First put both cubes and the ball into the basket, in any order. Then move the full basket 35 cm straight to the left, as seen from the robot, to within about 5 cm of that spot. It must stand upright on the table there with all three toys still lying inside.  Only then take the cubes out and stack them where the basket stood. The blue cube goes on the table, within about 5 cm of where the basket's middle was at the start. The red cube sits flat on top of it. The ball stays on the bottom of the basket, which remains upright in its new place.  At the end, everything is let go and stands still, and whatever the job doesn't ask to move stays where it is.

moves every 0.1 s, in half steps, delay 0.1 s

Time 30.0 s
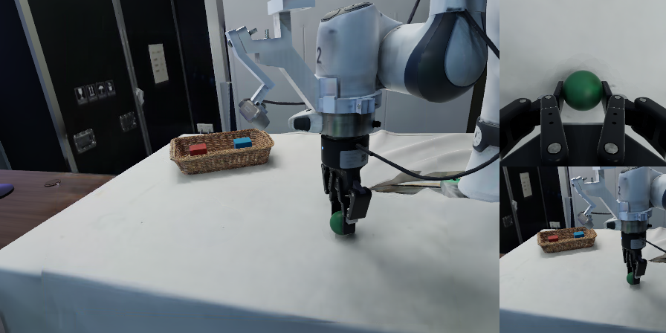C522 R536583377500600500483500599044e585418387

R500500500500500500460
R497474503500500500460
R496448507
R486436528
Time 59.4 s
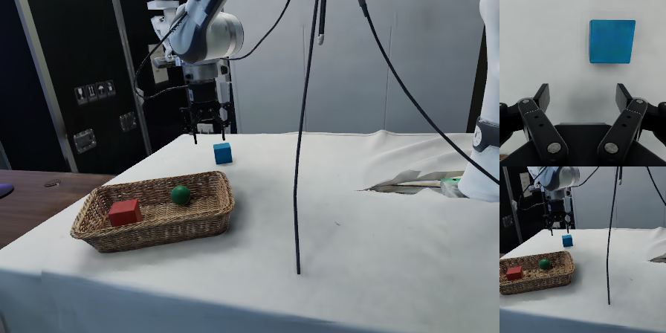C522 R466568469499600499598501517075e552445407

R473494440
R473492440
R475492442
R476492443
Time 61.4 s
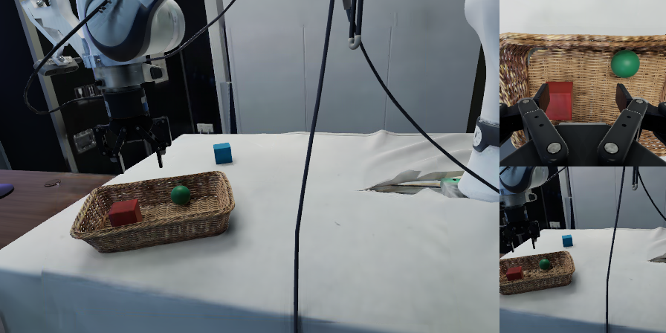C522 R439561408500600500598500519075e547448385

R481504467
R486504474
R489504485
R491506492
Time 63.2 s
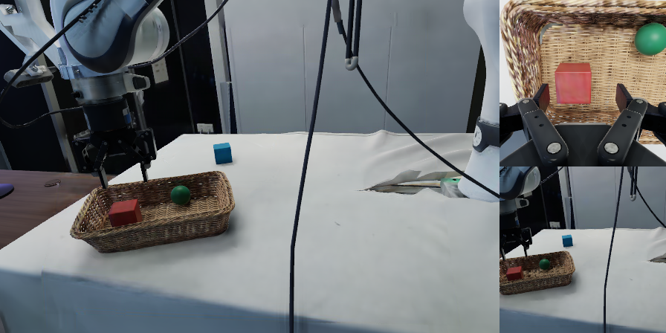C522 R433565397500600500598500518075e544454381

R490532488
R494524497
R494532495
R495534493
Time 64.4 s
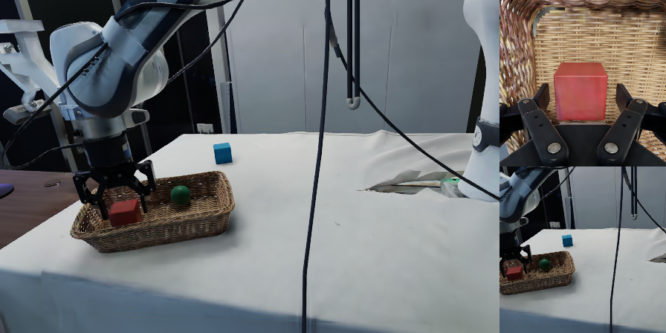C522 R432579393501600501598499518075e539463380

R497504500499498501460
R499500499499500501460
R499500499500500500460
R500500497500500500460
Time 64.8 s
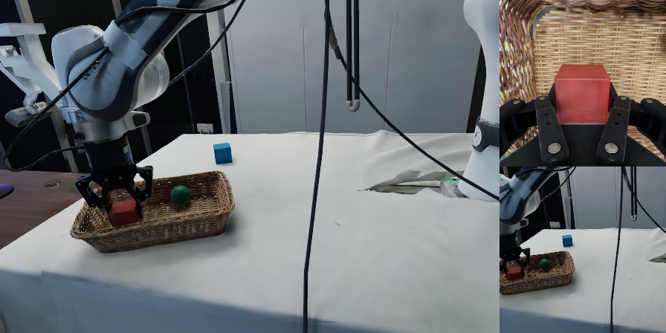C522 R432580393500600500598500519051e539463380

R501502499500500500460
R500500500500500500460
R500500500500500500460
R500474500
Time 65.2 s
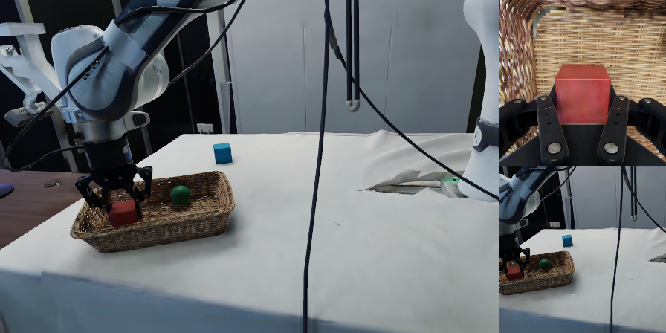C522 R432580393500600500598500519050e539463380

R501448501
R508428510
R514428521
R520448537
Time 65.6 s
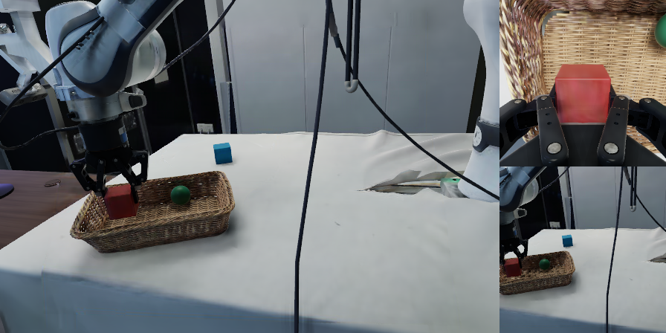C522 R432569394500600500598500519050e542458381

R525458547
R530468557
R530474559
R530484559
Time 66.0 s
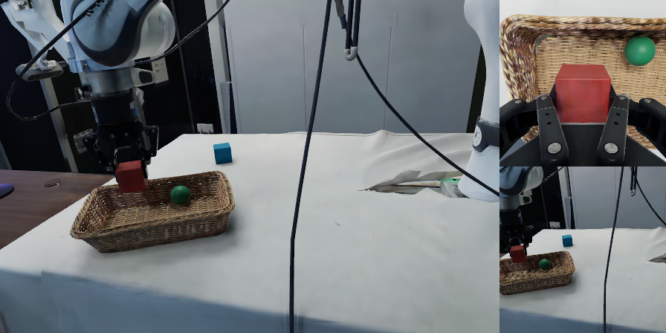C522 R436561404500600500598500519050e546450384

R530488559
R531492561
R530494562
R530496562
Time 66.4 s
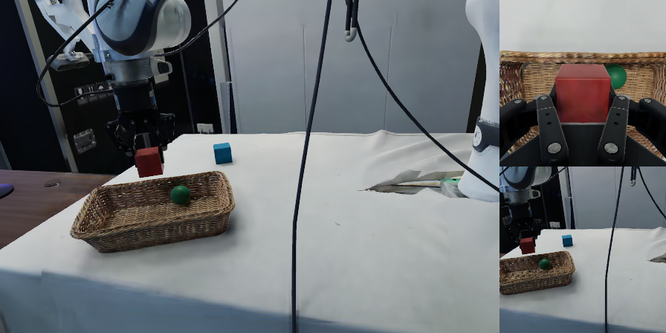C522 R442559416500600500598500519050e549446388

R528498561
R530496559
R530496559500502500490
R530496562
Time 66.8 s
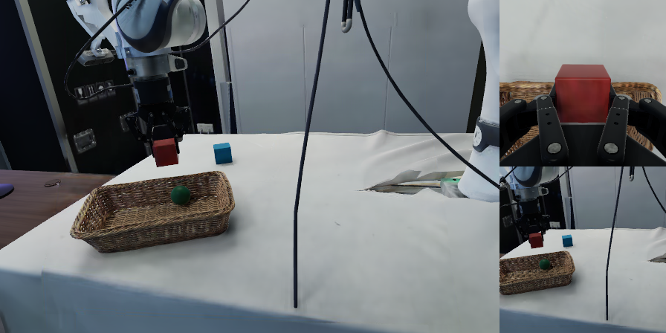C522 R448559429501600500598499518050e551443392

R528496561
R528496561
R530496559
R530494559
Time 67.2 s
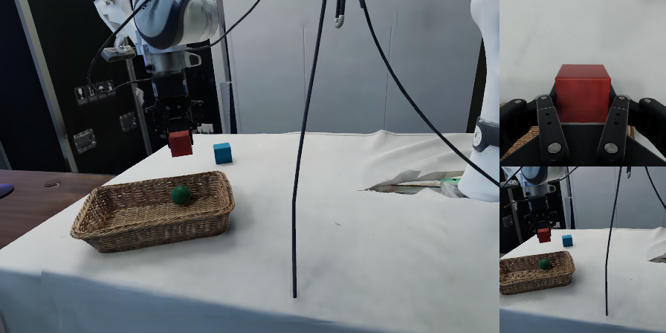C522 R454558442501600500598499518050e552442396

R530494559
R528496561
R528498561
R527498560
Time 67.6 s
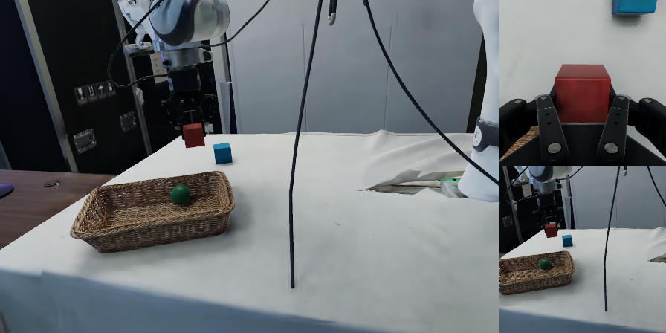C522 R461558455501600500598499518050e554441400

R528496558
R528498558
R528500561
R528504561
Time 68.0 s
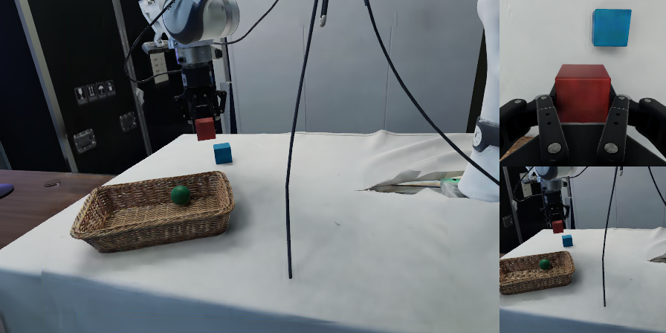C522 R467557467501600500598499518050e555441405

R526508561
R522518553
R516522542
R513522531
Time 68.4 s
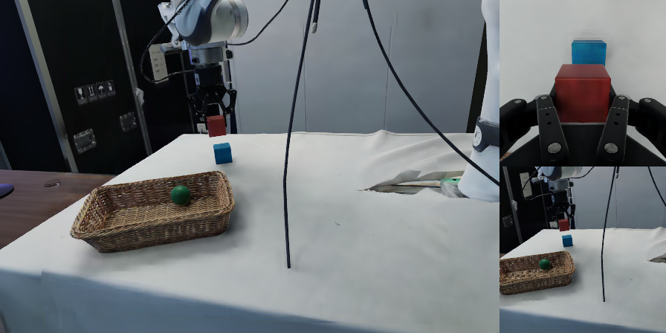C522 R472560479501600500598499518050e555442410

R504520517
R500520506
R497522503
R497520503
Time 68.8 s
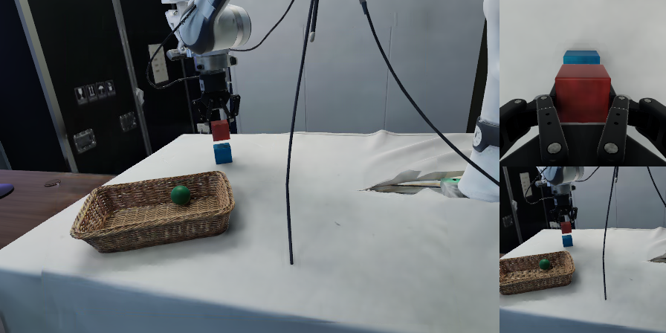C522 R474565482501600500598499518050e554445412

R499512504
R499508501
R499510501
R499516501
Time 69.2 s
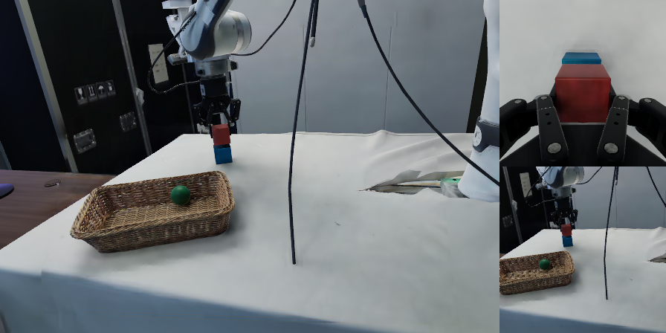C522 R474567482501600500598499518050e553446412

R499512501
R499504501
hold
hold
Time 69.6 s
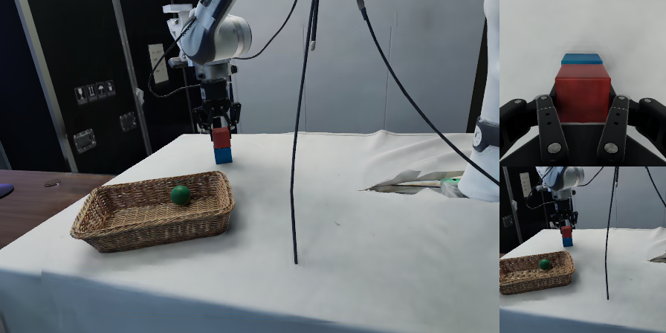C522 R474570482501600500598499518050e552447413

hold
hold
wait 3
R500500500500502500537
R500500500500502500537
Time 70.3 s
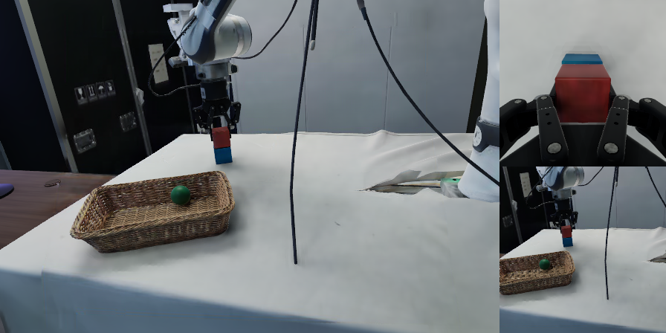C522 R474569483500600500598500518050e552447413

R500498500500500500537
R500496500500500500529
R500478500500500500520
R500462500500500500512
